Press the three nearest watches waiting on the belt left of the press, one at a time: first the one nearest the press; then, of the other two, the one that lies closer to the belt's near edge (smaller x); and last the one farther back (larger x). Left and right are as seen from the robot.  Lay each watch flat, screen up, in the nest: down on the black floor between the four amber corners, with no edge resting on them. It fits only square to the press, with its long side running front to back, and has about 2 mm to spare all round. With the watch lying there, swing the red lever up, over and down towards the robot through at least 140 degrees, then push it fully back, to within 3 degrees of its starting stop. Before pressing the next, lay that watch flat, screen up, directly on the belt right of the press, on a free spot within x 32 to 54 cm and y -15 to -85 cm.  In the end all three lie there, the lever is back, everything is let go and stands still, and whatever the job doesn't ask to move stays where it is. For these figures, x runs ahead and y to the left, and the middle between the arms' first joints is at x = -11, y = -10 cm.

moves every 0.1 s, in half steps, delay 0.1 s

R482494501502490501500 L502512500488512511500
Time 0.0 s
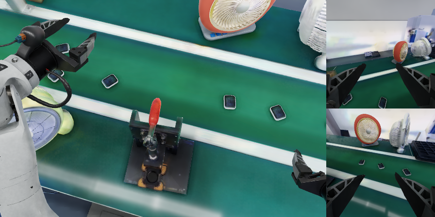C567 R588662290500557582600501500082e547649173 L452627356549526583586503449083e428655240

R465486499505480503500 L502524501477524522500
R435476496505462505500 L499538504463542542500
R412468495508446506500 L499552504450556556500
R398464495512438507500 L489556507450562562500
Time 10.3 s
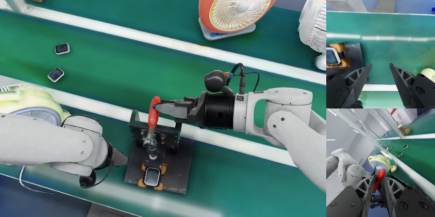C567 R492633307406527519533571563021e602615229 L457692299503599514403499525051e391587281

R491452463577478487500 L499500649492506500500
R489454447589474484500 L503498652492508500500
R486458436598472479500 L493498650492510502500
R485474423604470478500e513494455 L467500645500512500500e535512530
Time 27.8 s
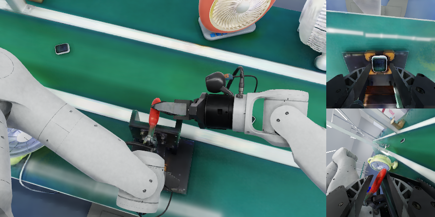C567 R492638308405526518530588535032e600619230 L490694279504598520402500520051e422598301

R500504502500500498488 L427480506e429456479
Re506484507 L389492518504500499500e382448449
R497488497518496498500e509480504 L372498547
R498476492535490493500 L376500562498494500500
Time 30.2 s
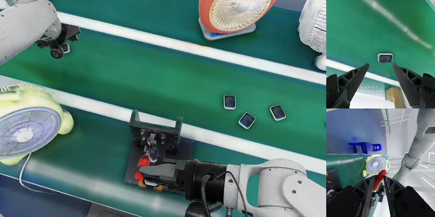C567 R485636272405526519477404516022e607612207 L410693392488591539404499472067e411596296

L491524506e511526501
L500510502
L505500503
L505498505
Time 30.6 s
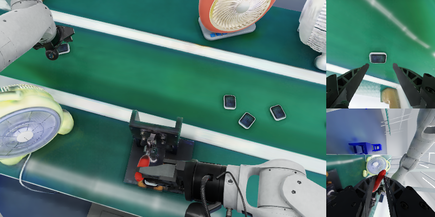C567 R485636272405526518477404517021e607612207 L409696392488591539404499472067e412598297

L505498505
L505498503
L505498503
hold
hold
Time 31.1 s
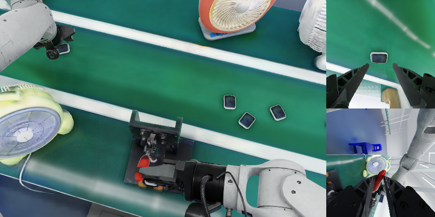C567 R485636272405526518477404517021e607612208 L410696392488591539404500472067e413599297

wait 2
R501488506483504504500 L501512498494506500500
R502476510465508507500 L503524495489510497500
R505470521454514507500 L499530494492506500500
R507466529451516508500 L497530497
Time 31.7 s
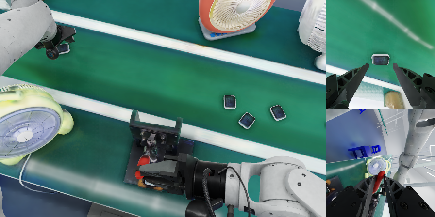C567 R485632273405525517483410540021e608612209 L410699392492593535403501476067e416601298

R508462539439520511500 L499524496
R510462549427522512500 L497516497
R514466564415524513500 L497508497500500500468
R515472577405528516500e482532544 L499504496500500500468
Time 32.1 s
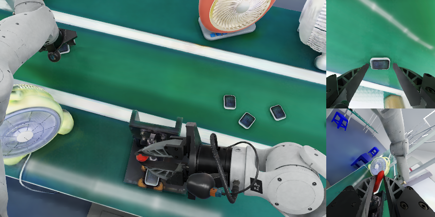C567 R487624282405526517503453588021e606614216 L411702392492593535403500476051e419604299

R518488586399532517500e474544544 L497502497498500500480
R520500588394532521500 L496502499498500500491
R519520582396530520500 L498502499500500500491
R518534578399530517500 L500502498500500500491
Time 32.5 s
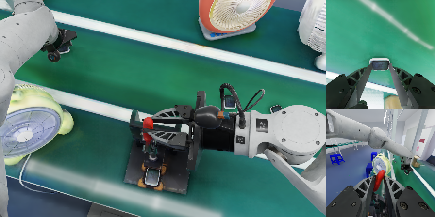C567 R490625298405526518525529592021e601621224 L410702392492593535403500476045e419604299

R514544563407528515500
R513548550417524515500e467544515
R508546533429520514500e475532508
R506542525439518511500
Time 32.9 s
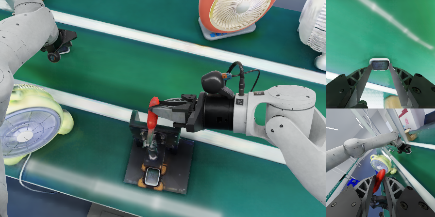C567 R491632307405526518531574560021e596626228 L410702392492593535403500476045e419604299

R506538515451514508500
R502536510458510506500
R501524504476506504516e508488506
R500512502492502502516e510484506
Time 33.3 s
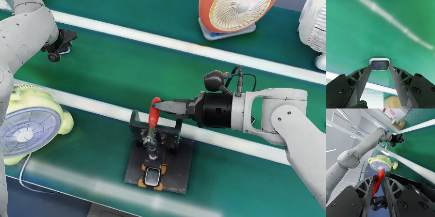C567 R492638309405526518530589534026e595628228 L410702392492593535403500476045e419604299

R504504501500500498510
hold
hold
hold
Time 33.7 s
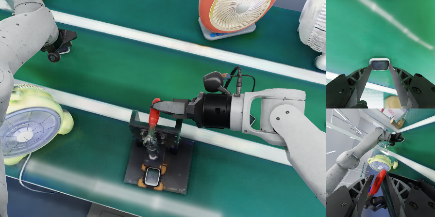C567 R492638309405526518531589534036e597626228 L410702392492593535403500476045e419604299

hold
R523494494
R547488490
R578480482508498500500
R596480472514496499500e546442447
R596510447547488490506e549436424
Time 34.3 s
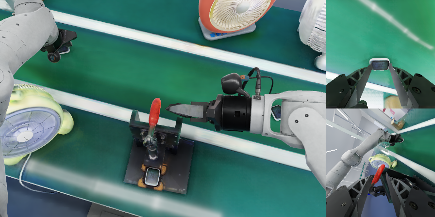C567 R506635305405525518530587538036e602620220 L410702392492593535403500476045e419604299

R586538425580480482506
R561570400589470477509e524456409
R548592395588468472506
R505604414564472469509
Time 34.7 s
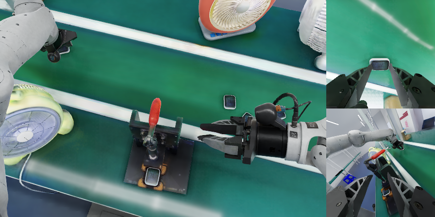C567 R520647290406529518530542586046e608611207 L410702392492593535403500476045e419604299

R474614430545478466507
R454614441539478467510
R449612447537478468507
R440592466523486478505
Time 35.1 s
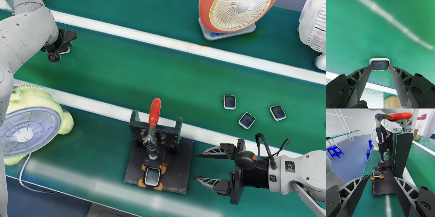C567 R513674278415550517521503598059e606614203 L410702392492593535403500476045e419604299

R433574480509492487500e474562511
R429564497501496489500e464574520
R428560508498500492500
R439546511499502494500
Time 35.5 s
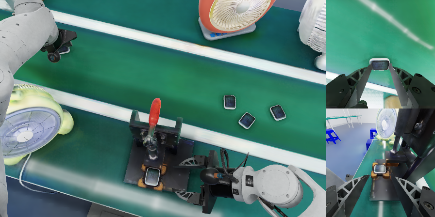C567 R501685277418556516519499598060e602624206 L410702392492593535403500476045e419604299

R452540504497500495500
R474520503
R490506502
R501500504
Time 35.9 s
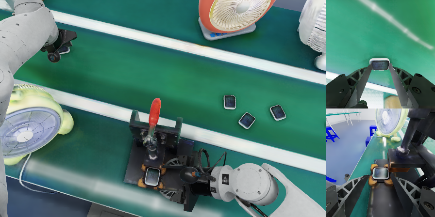C567 R495691278420558515519501598060e597630209 L410702392492593535403500476045e419604299

hold
hold
R487508505 L505478495
R475516506 L510454491
R472520505 L548456463
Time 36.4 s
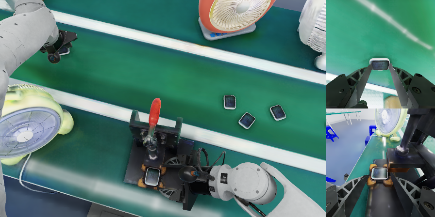C567 R493692278420558515519500598060e596631210 L411699390491594534403499476045e415601297

R478520503 L585472435
R486518501 L611490410
R492516500 L608488413
R496510499500500502475 L574506440
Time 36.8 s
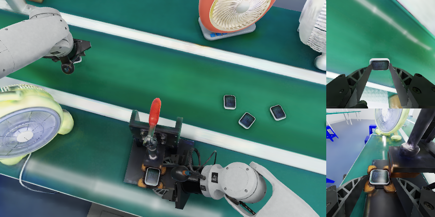C567 R490696279420558515519500598060e594634212 L429697374490593535403499475045e404595293

R498504499500500502475 L542522469e497518495
R500502498500500500485 L512524489e502522500
R498500499500500500491 L509520494
R498500499500500500491 L502510501
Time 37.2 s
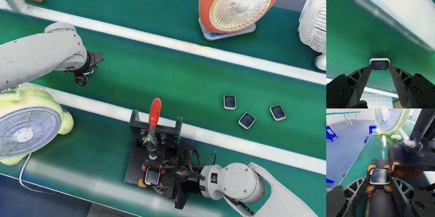C567 R490696279420557515519500598046e593635212 L433701369491594534403500476045e403596291

R498500499500500500490 L505504505
L503500505
L503498505
L503498505
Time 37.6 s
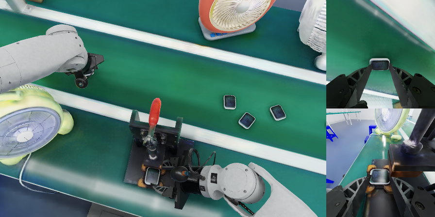C567 R490696279420557516519500598046e593635212 L434702370491593535403500476045e403597292

L503498503
L503498503
L503498503
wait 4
R502494500 L500498500500500502517
R502488500 L500498500500500502518
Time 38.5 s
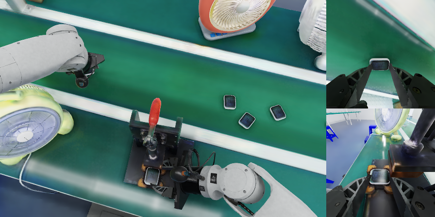C567 R489696279420557515519500598046e593635212 L434702370491593535403500476054e404597292

R502484501 L500500500500500500513
R505482505
R527478499 L500486498
R551478497 L500472498
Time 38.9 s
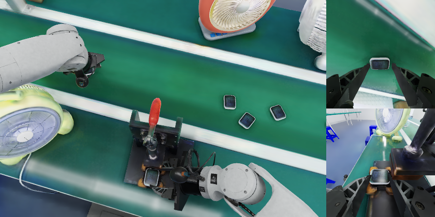C567 R491693278419557514518501598046e596632210 L434701370491593535403500476061e403596291

R582482498502506500490 L499474502498526500500
R598480496502510500490 L499484502495552503500
R622488508501516498490 L492488500493574506500
R633492520502522500490 L492486500491588506500
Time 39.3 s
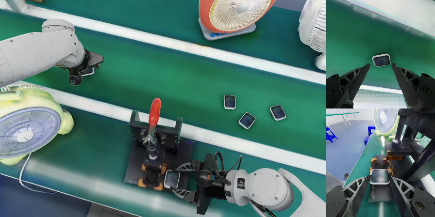C567 R512689277420557521526500597046e602622203 L436697370505595532402498521061e402593291

R630502556501528498490e516462467 L486490501491592506500
R620506583499532496490e503492487 L488494503491594506500
R601504606502532500490 L492504500490600509500
R594506617502528500490 L491508498488608511500
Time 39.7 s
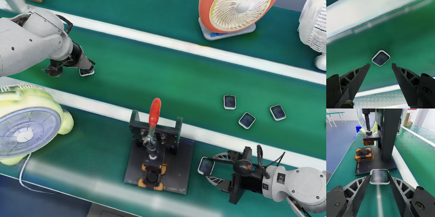C567 R534691293427558536545501589046e604619202 L436697370520596519435498576061e406591294

R587504624502528500490 L487510497490594511500
R590502628504530499490 L485508500492574510500e552522528
R589502624502528500490 L492514500496536507500e528526513
R589502624502528500490e470544553 L500522498499506502500
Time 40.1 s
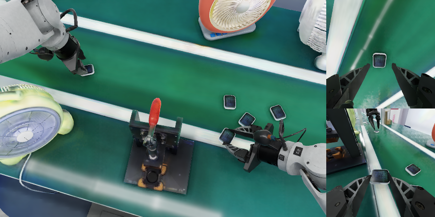C567 R548693313434558548559501581046e601625209 L434698370520598506473499596061e414592298

R590500626504530499490e466542560 L501522496
R589500624502530501490 L498520499
R584502611502526500490 L500514500
R576502603502524500490 L500512500
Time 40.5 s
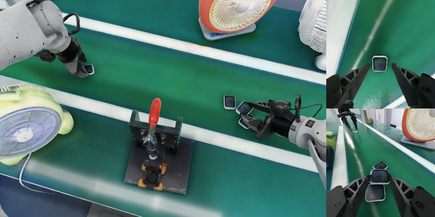C567 R564695336444558560573501568046e594631221 L434702369520598506472500596061e415595299

R553518571502516500490 L500506502500500500464
R535530547502506500490 L500502502500500500464
R519534520 L500500500500500500476
R513522511 L500500500500500500489
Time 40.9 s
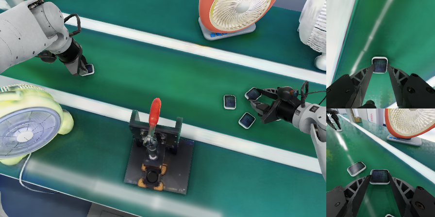C567 R571702346448558563577500563046e589633232 L434702370519598506472500596036e416596299

R509508504502502500520 L500500500500500500490
R505498505502500500520 L500500500500500500490
R503496503500500500514
R503496503
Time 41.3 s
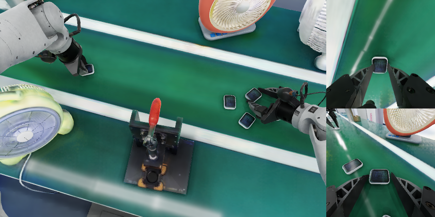C567 R572703346448558563577500563064e588633234 L434702370519598506472500596036e416596299

R503496505
R503496505
R503496503
hold
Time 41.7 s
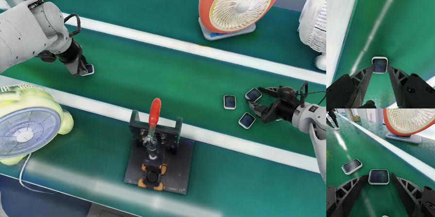C567 R572702347448558563577500563064e589633233 L434702370519598506472500596036e415595299

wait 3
R506478492 L500478498
R511456487 L501454496
R485436475494500508500 L511450468498474507490
R454428464485498516500 L522462439495448514490
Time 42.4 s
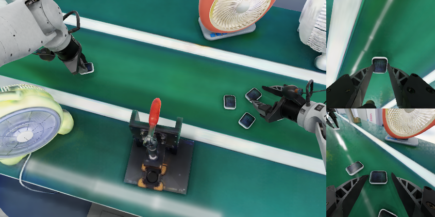C567 R572695344448558562578503562064e592631229 L434697367516599507464500593036e411591297

R420420452480494526494 L558474405494444508490
R406414447474492529494 L580482393495446503490
R399414445472492530493 L585490379494448501490
R400412447474494529500e501506479 L579494373493448504490
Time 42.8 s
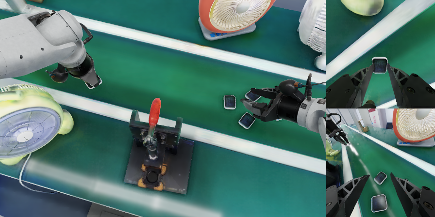C567 R552676333432556548571534562057e596630223 L448693347508599508428500569036e399588289

R402414446475494531494e496512483 L562496352495448503490
R400410447473492534495 L553494328497446503490
R400412447473492532493 L528494307500446502490e445498444
R400412447474494529500 L502494297500448500490e437502429
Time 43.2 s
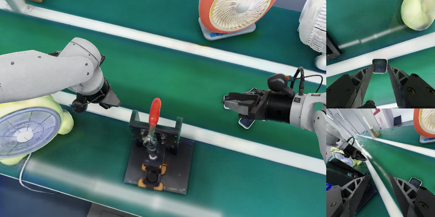C567 R532658322418547534558561554049e596630221 L457692320505599513409499541036e392590282

R399414445472494530494 L498498315501458498490
R400414447473494532500 L506498346507460496490
R405422442472492528494e533454508 L546500365505478497490
R400422439472490528500e517474510 L579502379501496498490
